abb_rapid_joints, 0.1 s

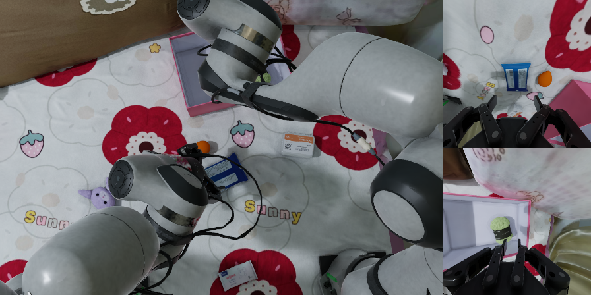R joints 1 21 32 -110 -39 116 43, 559 -92 176, 15 -39 -91, 14 -90 41, 30. L joints -26 -7 -21 -162 -102 165 -61, 288 31 81, 15 -47 -87, 94 35 -3, 89. Camera 113 26 1111, 22 -2 -97, -7 -100 0
T_ROB_R: MoveAbsJ [0.6,21.3,31.8,-109.7,-39.0,115.9,42.9], vmax, fine, tool0;
T_ROB_R: g_MoveTo 30.0;
T_ROB_L: MoveAbsJ [-26.1,-7.2,-21.3,-162.1,-101.5,164.7,-60.8], vmax, fine, tool0;
T_ROB_L: g_MoveTo 89.1;

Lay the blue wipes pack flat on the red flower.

T_ROB_R: MoveAbsJ [-3.8,19.4,33.3,-113.9,-36.6,124.2,33.0], vmax, fine, tool0;
T_ROB_R: g_MoveTo 71.8;
T_ROB_L: MoveAbsJ [-23.8,2.5,-21.1,-157.8,-122.2,164.7,-36.5], vmax, fine, tool0;
T_ROB_L: g_MoveTo 89.6;
